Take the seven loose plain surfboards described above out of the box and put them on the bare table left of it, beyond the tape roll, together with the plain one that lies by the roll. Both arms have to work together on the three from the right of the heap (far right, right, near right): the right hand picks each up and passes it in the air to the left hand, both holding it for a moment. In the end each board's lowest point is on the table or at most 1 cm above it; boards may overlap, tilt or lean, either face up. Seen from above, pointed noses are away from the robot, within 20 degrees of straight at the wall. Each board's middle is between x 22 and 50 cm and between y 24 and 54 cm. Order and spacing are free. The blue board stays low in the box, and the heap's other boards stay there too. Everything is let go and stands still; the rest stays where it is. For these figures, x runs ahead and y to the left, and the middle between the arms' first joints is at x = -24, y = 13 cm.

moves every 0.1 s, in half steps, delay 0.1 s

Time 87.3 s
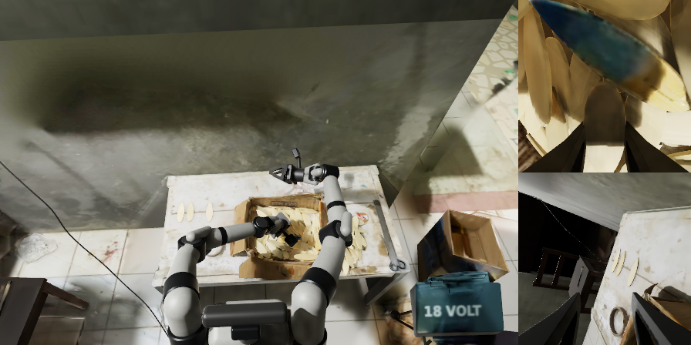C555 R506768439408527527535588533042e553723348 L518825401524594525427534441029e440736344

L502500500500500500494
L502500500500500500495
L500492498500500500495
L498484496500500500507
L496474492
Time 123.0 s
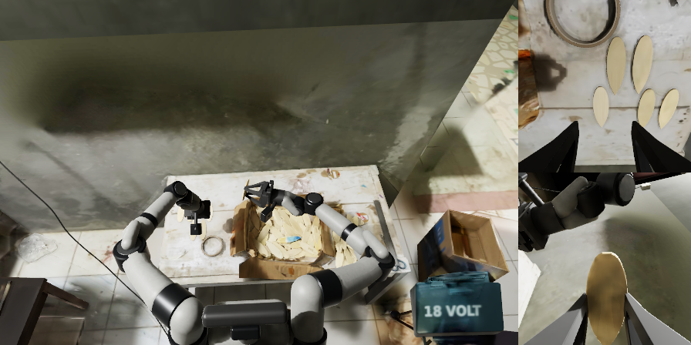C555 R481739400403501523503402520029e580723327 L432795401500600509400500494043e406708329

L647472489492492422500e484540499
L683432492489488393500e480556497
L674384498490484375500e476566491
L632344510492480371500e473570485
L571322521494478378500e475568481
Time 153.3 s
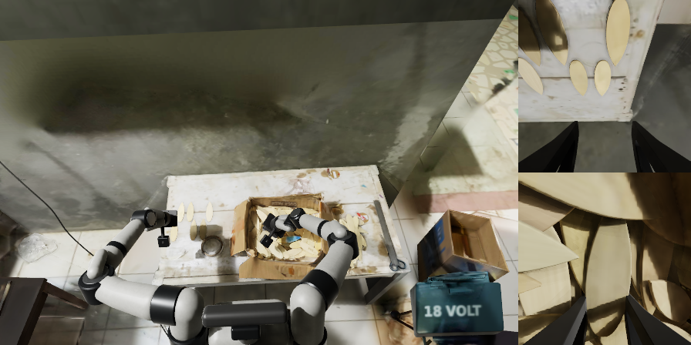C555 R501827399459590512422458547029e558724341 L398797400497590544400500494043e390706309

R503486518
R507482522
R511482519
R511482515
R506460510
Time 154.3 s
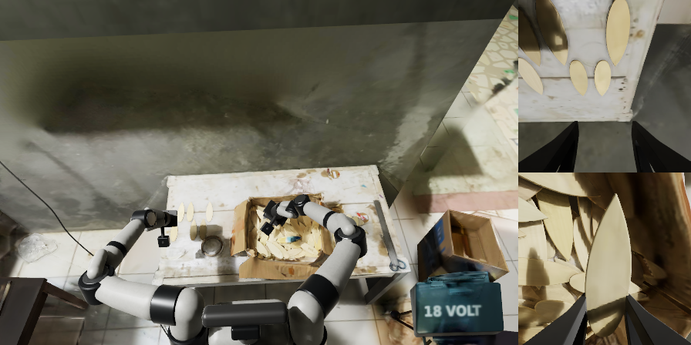C555 R501804404458590512423457548029e561712339 L398797400497590544400500494043e390706309

R506452496
R504486494
R504504492
R502504492
R502502494
R502502494
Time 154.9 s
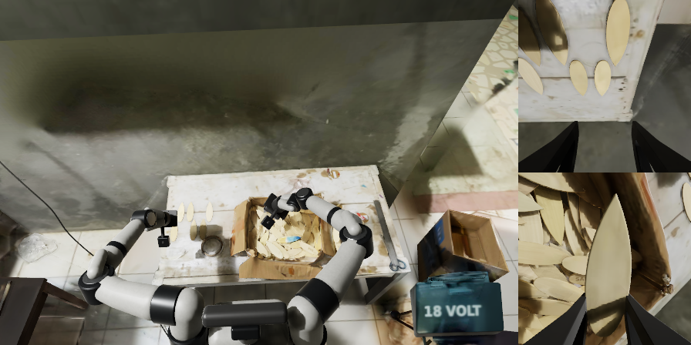C555 R502795405458590513423457547029e563705337 L398797400497590544400500494043e390706309

hold
hold
hold
hold
R494498504500500502500e500502502
R479494511500506508500e498508504
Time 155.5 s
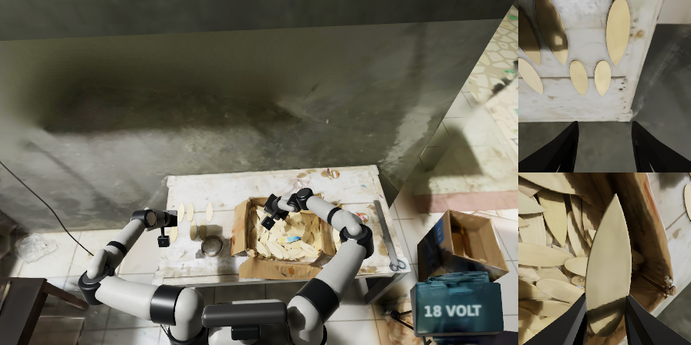C555 R502795404458590512423458547029e563706337 L398797400497590544400500494043e390706309

R459488520497516514500e498518508
R441480531493524520500e495526512
R422476533489528526500e491536516
R416474536483534531500e489544518
R414472536474538537500e489552518
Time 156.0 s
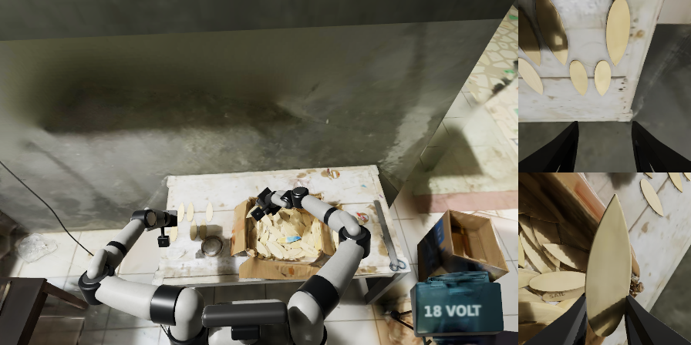C555 R490790411447583516442450564029e563711339 L398797400497590544400500494044e390706309

R416468534466542539500e487560517
R421468528456544542500e487566513
R427466521448542546500e487570511
R439468513440538549500e486574507
R448466504432534551500e486578501
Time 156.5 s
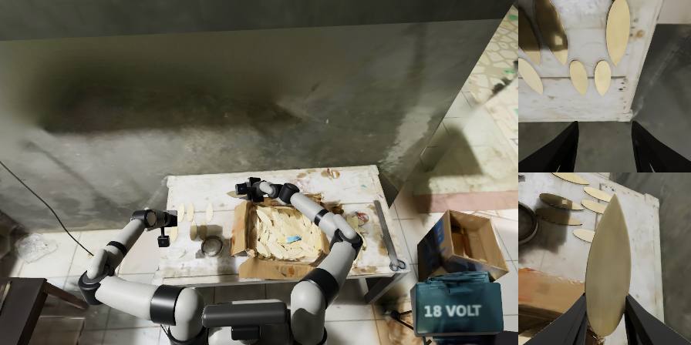C555 R472779421424563515491467594029e560727342 L398797400497590544400500494044e390706309

R458460496425528555500e486582497
R469452487423522559500e484582491
R485448481423514563500e485582485
R501440478425506565500e485580479
R519434477431500567500e483578475
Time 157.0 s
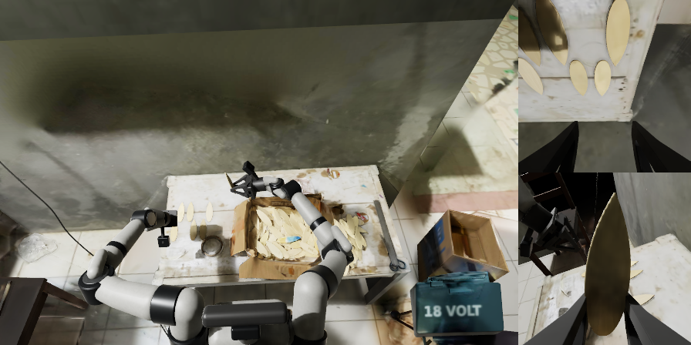C555 R466765420403522504511535593029e557746340 L398797400497590544400500494044e390706309

R537428476437496569500e483574471
R555428474445492568500e483570467
R573434473453490566500e484566465
R585438472463488564500e484560463
R591450472469490559500e484552465
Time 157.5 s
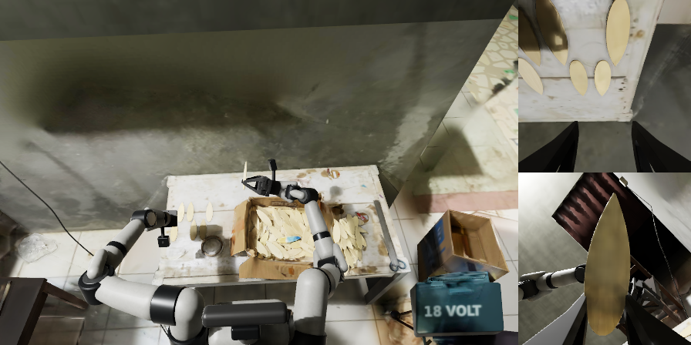C555 R481745414407462502472571564029e554763333 L398797400497590544400500494044e390706309

R591458472478490551500e485544467
R583468472484492543500e487536471
R571476475488494536500e487530475
R553486480493494526500e489522481
R531492489495496516500e492512490
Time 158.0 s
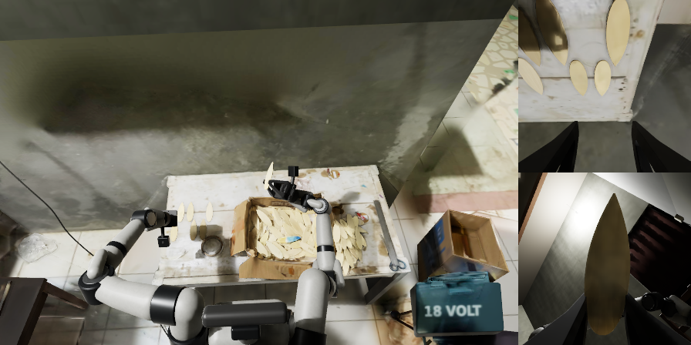C555 R502736408429430505441563550029e552772326 L398797400497590544400500494044e390706309

R510496496498498508500e496506496
hold
hold
hold
hold
hold
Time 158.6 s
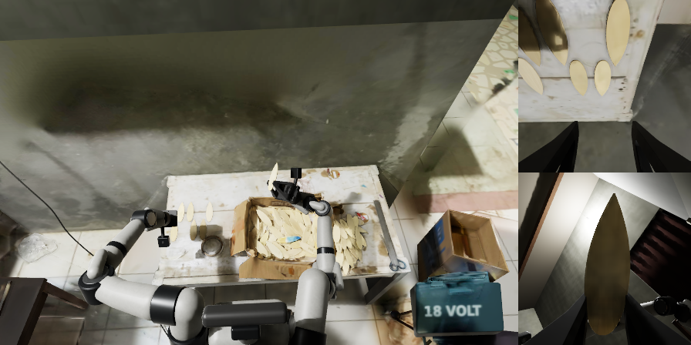C555 R505735407433426504437561549029e551774325 L398797400497590544400500494044e390706309

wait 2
L549482524504504490500e504504510
L679430578514518461500e516514541
L837344617521536427500e537524578
L763372582517532445500e531516561
L785328539515540437500e541516564
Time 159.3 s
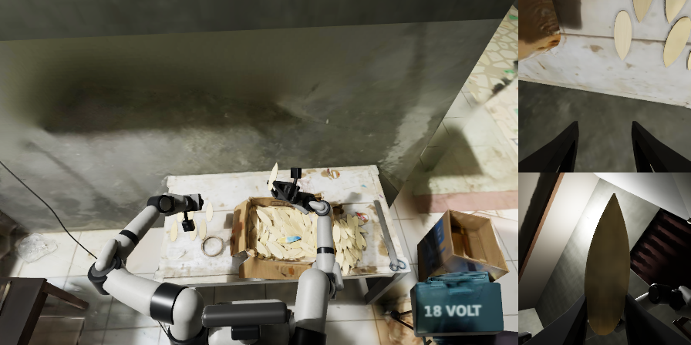C555 R505735406433426504437560548029e551774325 L437779415530582550405530508044e394709317

L808272498510548420500e553522572
L747310493513540441500e543514556
L692324457512538453500e542506544
L612382461502526462500e527512529
L579416472503520474500e521506521
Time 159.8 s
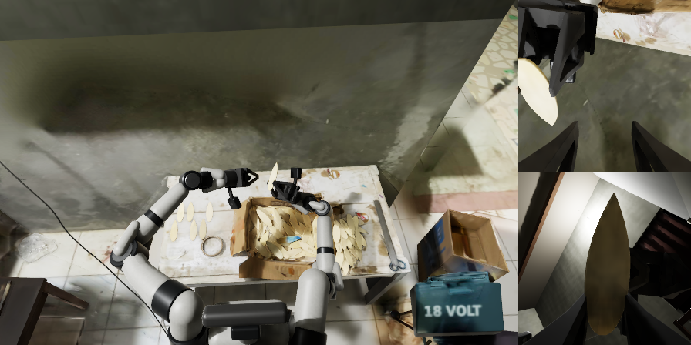C555 R505735406433426504437560548029e551774325 L493736414577551539437568537044e403712330

L527470487502508492500
hold
hold
hold
hold
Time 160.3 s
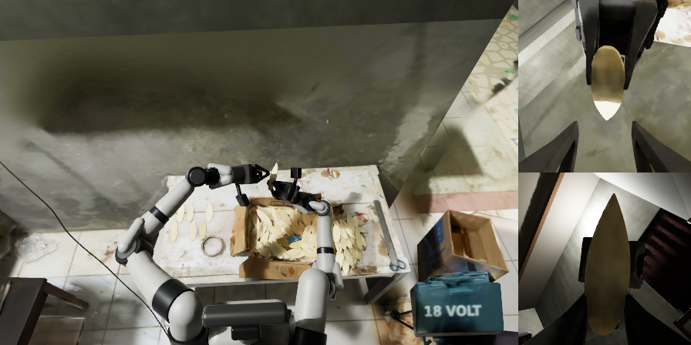C555 R505735406433426504437560548029e551774325 L500728411583545535444571543044e406713332

L506502504498500500509
L512508507498500500509
L520510505500500500505
L522512503
L518514505
L514514509
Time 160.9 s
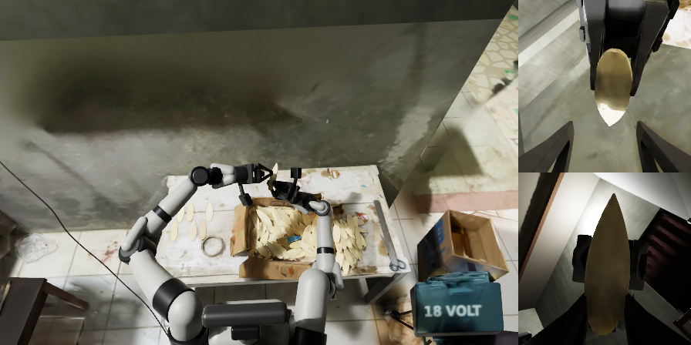C555 R505735406433426504437560548029e551774325 L503729412584543533446573542052e407714334

L512514509
L512512507
L512512507
L508510506
L506512506
